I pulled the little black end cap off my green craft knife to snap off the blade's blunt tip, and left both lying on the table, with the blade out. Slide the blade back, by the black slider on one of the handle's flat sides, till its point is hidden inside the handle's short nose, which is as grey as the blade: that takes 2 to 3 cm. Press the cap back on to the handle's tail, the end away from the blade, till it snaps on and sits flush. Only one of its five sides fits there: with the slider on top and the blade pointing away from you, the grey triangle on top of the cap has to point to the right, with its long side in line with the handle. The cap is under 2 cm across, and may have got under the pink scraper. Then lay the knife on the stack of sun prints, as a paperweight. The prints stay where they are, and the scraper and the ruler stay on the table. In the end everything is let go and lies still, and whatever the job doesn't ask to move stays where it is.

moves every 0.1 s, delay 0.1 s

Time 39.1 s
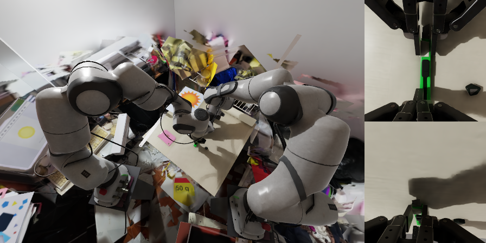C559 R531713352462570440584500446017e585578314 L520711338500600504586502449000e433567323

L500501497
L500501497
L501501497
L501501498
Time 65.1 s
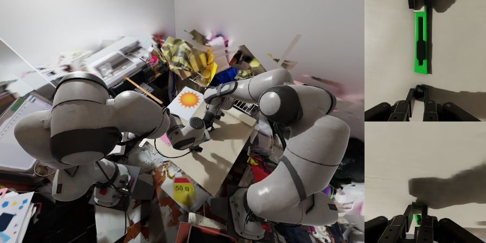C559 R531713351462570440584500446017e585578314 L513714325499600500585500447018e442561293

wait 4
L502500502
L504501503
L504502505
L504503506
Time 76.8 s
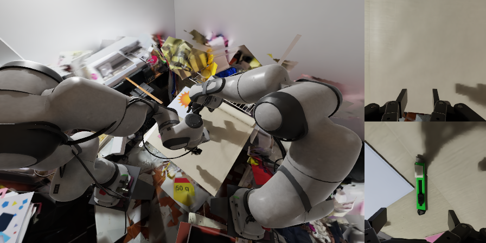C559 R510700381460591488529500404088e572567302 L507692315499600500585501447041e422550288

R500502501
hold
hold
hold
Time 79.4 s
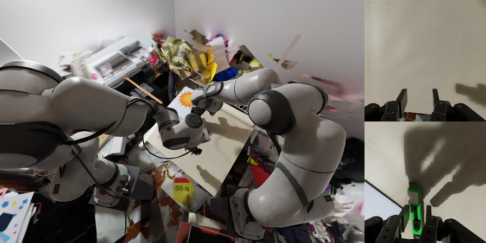C559 R514712381461591486529497404028e572573308 L508692315499600500585501447041e422550288

R497502504
R497502503
R497502501
hold
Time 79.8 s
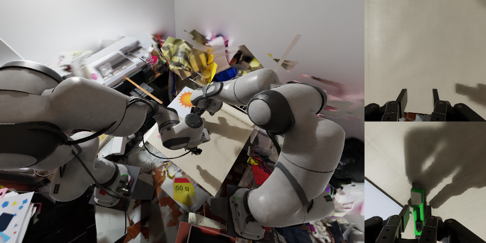C559 R513713382460591487529500404028e572573309 L508692315499600500585501447041e422550288

hold
hold
hold
hold
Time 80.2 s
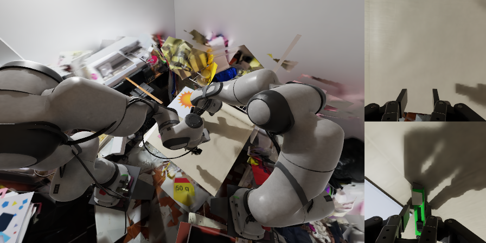C559 R513713382459591488529500404028e572574309 L508692315499600500585501447041e422550288

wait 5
R501499499500500499472
R501499498500500499472
R501499498500500499475
R501499498500500499482
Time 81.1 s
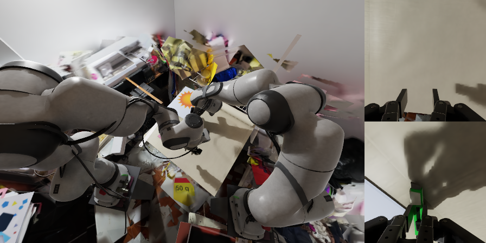C559 R513713382459591488529500404017e572573309 L508692315499600500585501447041e422550288

R502499498500500499482
R502499499500500499482
R503499499
R503499499
R503499499
R502499499
hold
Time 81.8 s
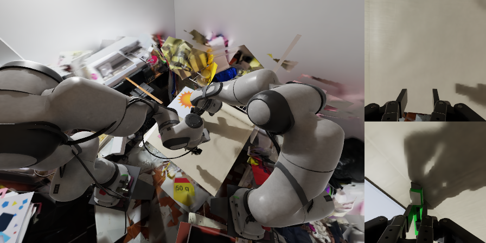C559 R513713382460591488529500404017e572573308 L508692315499600500585501447041e422550288

hold
hold
R500494503
R499489506
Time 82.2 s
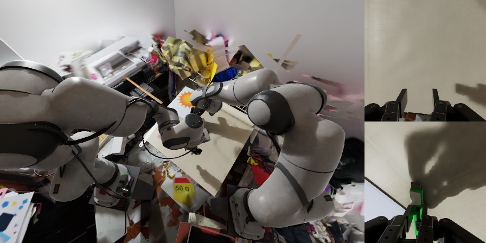C559 R513712382460591488529500404017e572573308 L508692315499600500585501447041e422550288

R496483516500503500490
R493479525499507500490
R488480537499511500490
R485483545498513500490
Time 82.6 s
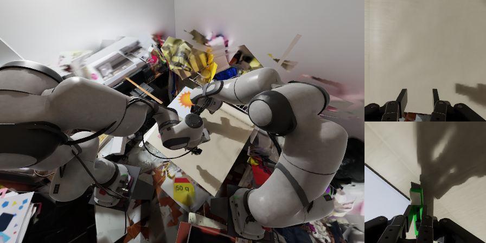C559 R512707387460591493522502402017e571572307 L508692315499600500585501447041e422550288

R483488550498513500490
R482495553497513500490
R481503556497513500490
R481509557497514501490
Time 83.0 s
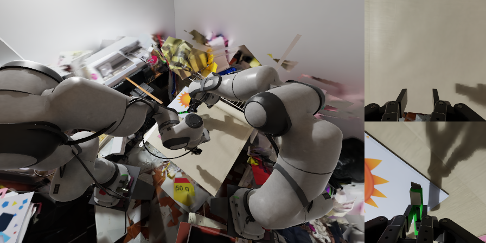C559 R509700401460591499507502400017e568574309 L508692315499600500585501447041e422550288

R482513556497514501490
R483516554497515502490
R485518545497512501490
R488520537497509501490
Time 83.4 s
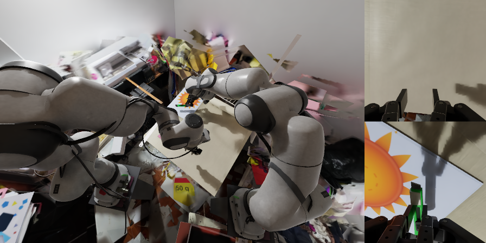C559 R505701414459591506491502400017e565581313 L508692315499600500585501447041e422550288

R491520525497505501490
R494519516497502501490
R497516510
R498514507
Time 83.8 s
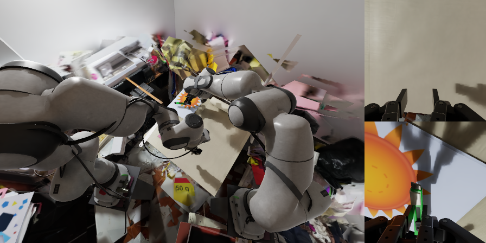C559 R503704419459591507486502401017e563586316 L508692315499600500585501447041e422550288

R498511506
R498510505
R498510504
R499510504
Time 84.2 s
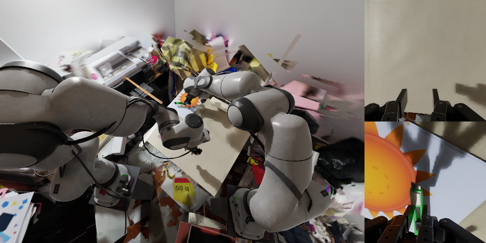C559 R503705420459591507486501401018e563588317 L508692315499600500585501447041e422550288

R499509505
R500506505
R500502504
R500499502
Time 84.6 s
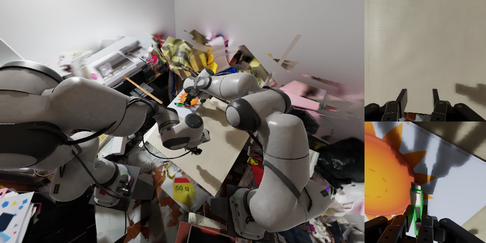C559 R502708421459591505486499401018e563590318 L508692315499600500585501447041e422550288

R500497500
R500497499
R500498498
R500499497
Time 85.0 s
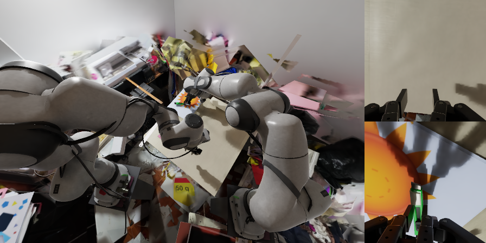C559 R502707421458591505486499401018e563591318 L508692315499600500585501447041e422550288

R500499497
R500499497
R500499497
R501499497
R501499497
R501499498
R501502497
R501505497
R501508498
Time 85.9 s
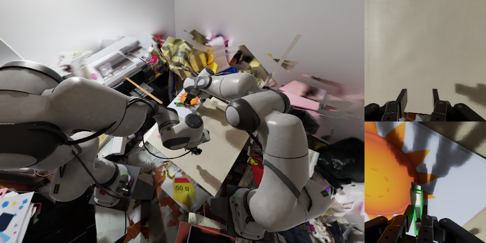C559 R502708421458591505487499401017e563591318 L508692315499600500585501447041e422550288

R501509499
R501509501
R500510502
R500509503
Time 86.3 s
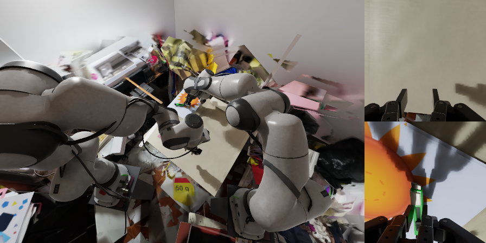C559 R503709420459591504487498401017e563591318 L508692315499600500585501447041e422550288

R499508504
R499507505502500500527
R499506505502500500527
R499505505503500500527
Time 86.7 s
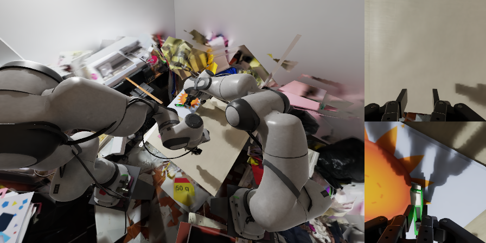C559 R503710419459591503486497401027e563591319 L508692315499600500585501447040e422550288

R499505506503500500517
R499505505502500500508
R499504504
R499503503
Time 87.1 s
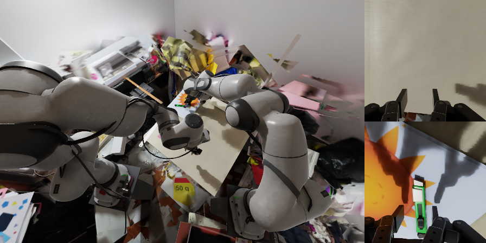C559 R503711420459591504486499401044e563592319 L508692315499600500585501447040e422550288

R499501503
R498499503
R498499502
R498499502
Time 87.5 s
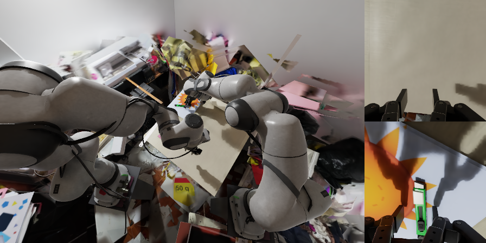C559 R503711420459591505486499401044e563592319 L508692315499600500585501447040e422550288

R498499501
R499494501500500500517
R499488500500500500517
R499478499500500500514
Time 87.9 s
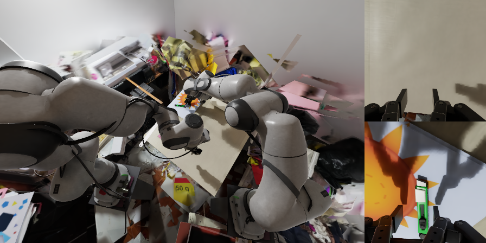C559 R503711421459591506486500401052e563592319 L508692315499600500585501447040e422550288

R500468497
R501460495
R503455492
R505459490497500499500
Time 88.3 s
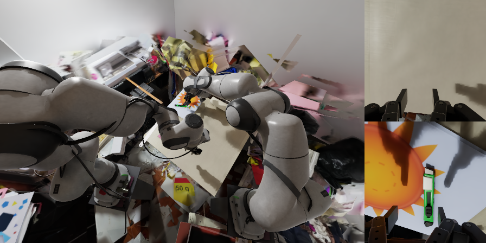C559 R501704423457590508487502401061e563590318 L508692315499600500585501447040e422550288

R507466488496501498500
R508479487496501498500
R509489486496501497500
R509495486496501497500
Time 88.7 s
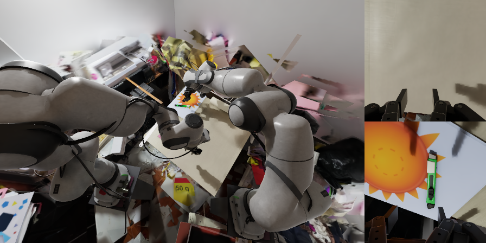C559 R500694424456590508488503401061e564586316 L508692315499600500585501447040e422550288

R509498486496501497500
R509498487496501497500
R509498487497501497500
R508497488497501498500
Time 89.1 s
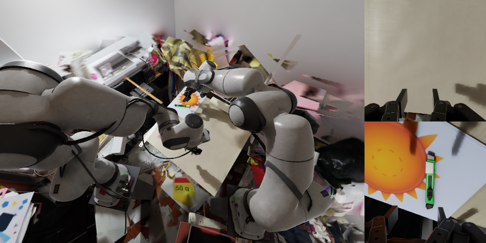C559 R501695423457590506487501401061e564585315 L508692315499600500585501447040e422550288

R505496491
R503496494
R501498497
hold
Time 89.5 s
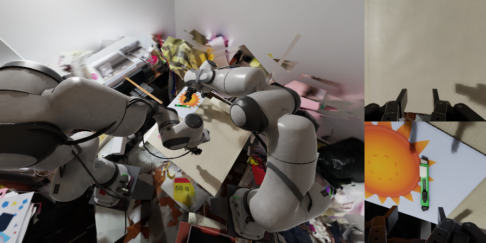C559 R503693421458591505487499401061e564583314 L508692315499600500585501447040e422550288

hold
R499502502
R499501503
R499501503
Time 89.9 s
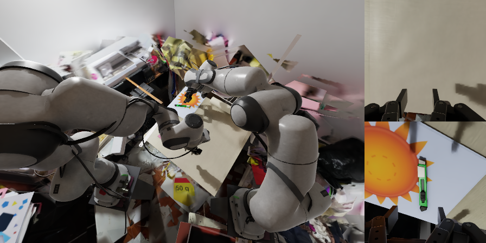C559 R503693420459591505487499401061e564583314 L508692315499600500585501447040e422550288

R499501503
R499501503
R499501503
R499501503
R499501503
R499501503
R499501503
R499501503
R499501503
R499501503
R499501503
R499500502
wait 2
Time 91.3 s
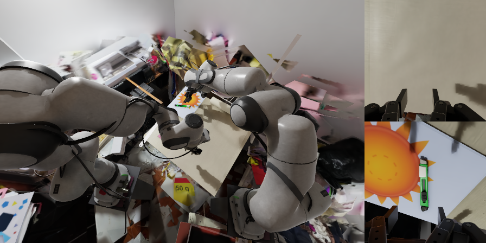C559 R503694421458591505487499401061e564583314 L508692315499600500585501447040e422550288

done
